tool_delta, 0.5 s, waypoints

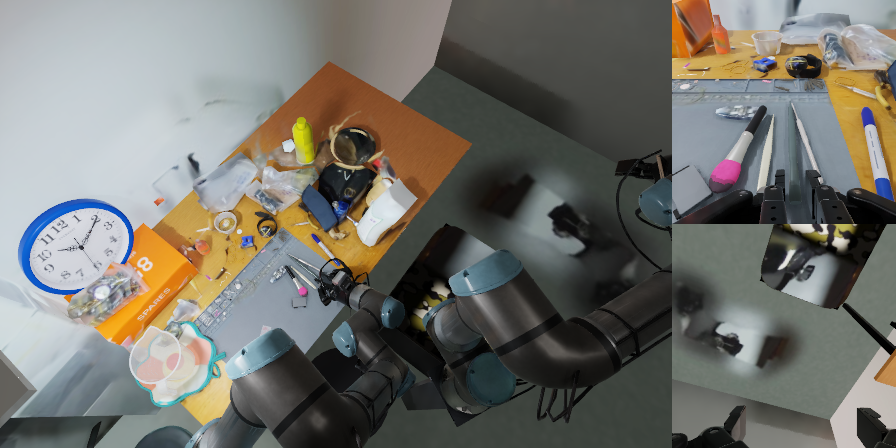R 725 853 522, 10 89 44, -96 -4 28, 88. L -46 1245 388, -63 60 49, 62 0 79, 20. Camera 1266, 0 91 42, 100 0 0

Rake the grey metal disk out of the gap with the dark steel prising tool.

R500500500 L495500503500500500501
